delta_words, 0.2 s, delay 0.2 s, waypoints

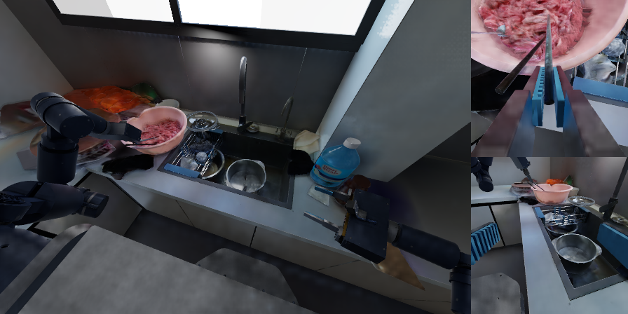R 228 447 199, -81 22 55, 56 0 83, 92. L -430 482 488, 5 87 49, 100 0 -10, 8. Base. Head 17 50. Camera 661, -1 77 64, 100 1 0

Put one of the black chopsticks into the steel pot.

R right 0 tipnear 1 tipright 1 close 1 L right 44 up 48 away 36 tipaway 14 cw 12 tipright 2 close 8 B500500500 E499499
